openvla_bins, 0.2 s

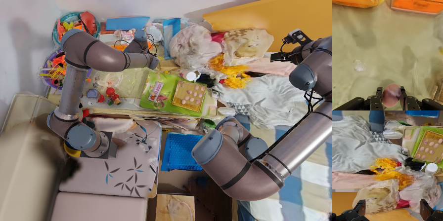R 513 -226 828, -2 -13 99, -100 -5 -2, 88. L -159 -355 1412, -1 34 94, 94 -32 13, 31. Camera 1295, 1 -34 -94

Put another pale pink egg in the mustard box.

128 128 128 128 128 128 255 132 130 128 128 130 134 1
